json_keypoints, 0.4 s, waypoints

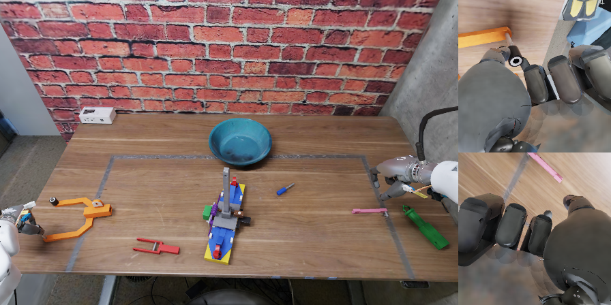R 506 -420 199, 0 1 -100, -100 7 0, 26, tips -19 -138 247, -16 -171 247, -3 -137 150, 18 -140 143, 34 -151 127. L 425 613 75, 2 4 -100, 55 83 4, 18, tips -43 152 235, -43 179 236, -19 146 142, 0 150 131, 19 159 122. Camera 41 8 890, 66 1 -75, 2 -100 0
{"right": {"points": [505.8, -420.8, 319.4, 528.7, -421.7, 199.5, 483.2, -418.6, 199.4], "thumb": [-19.1, -138.2, 246.6], "index": [-16.4, -171.5, 246.7], "middle": [-3.3, -137.1, 150.1], "ring": [18.2, -140.3, 142.8], "little": [34.3, -151.4, 126.6]}, "left": {"points": [422.9, 608.9, 194.7, 436.0, 629.4, 75.6, 414.7, 597.4, 74.0], "thumb": [-42.7, 152.2, 235.0], "index": [-43.1, 179.3, 235.7], "middle": [-19.1, 145.8, 141.9], "ring": [0.0, 150.1, 131.3], "little": [18.9, 158.8, 122.1]}}

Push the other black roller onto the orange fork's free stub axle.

{"right": {"points": [505.8, -420.8, 319.3, 529.9, -421.8, 199.3, 482.2, -418.5, 199.2], "thumb": [-18.8, -139.0, 246.3], "middle": [-3.4, -137.2, 150.0]}, "left": {"points": [421.2, 609.1, 187.9, 428.6, 622.3, 68.5, 417.5, 605.6, 67.6], "thumb": [-42.7, 152.1, 235.0], "index": [-43.1, 179.2, 235.7]}}
